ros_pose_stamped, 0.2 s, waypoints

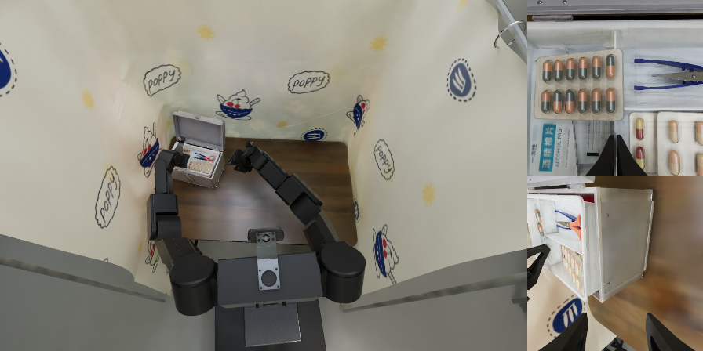R 561 122 173, 17 70 -70, -23 -66 -71, 44. L 623 359 142, 43 -13 -89, -34 -94 -3, 2. Camera -112 20 1296, 48 -3 -88, -7 -100 0
right_pose: {position: {x: 0.5608, y: 0.1224, z: 0.1729}, orientation: {x: -0.911, y: 0.141, z: -0.031, w: 0.387}}
right_gripper: {position: 0.0438}
left_pose: {position: {x: 0.6234, y: 0.3587, z: 0.1420}, orientation: {x: 0.958, y: -0.170, z: 0.230, w: 0.025}}
left_gripper: {position: 0.0018}

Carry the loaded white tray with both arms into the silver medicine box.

right_pose: {position: {x: 0.5609, y: 0.1224, z: 0.1728}, orientation: {x: -0.911, y: 0.141, z: -0.031, w: 0.387}}
right_gripper: {position: 0.0447}
left_pose: {position: {x: 0.6211, y: 0.3550, z: 0.1299}, orientation: {x: 0.960, y: -0.172, z: 0.220, w: 0.014}}
left_gripper: {position: 0.0000}
